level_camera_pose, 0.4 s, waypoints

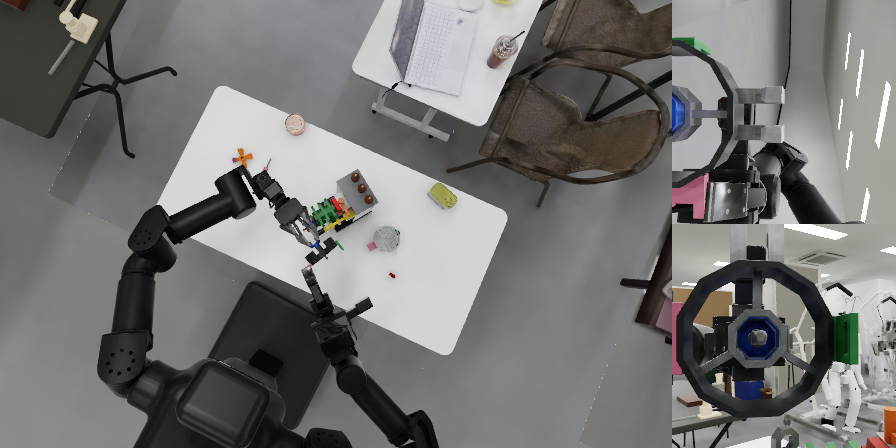R -78 1049 -31, -42 1 91, -2 100 -2, 40. L -67 1052 58, 64 -3 -77, -77 -3 -64, 21. Camera 1383, 0 100 10, 100 0 0
R481762242458501591498600498040 L483763264564497423423497436021

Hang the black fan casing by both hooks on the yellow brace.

R480762242458501591498600498030 L485763262564497423423497437010
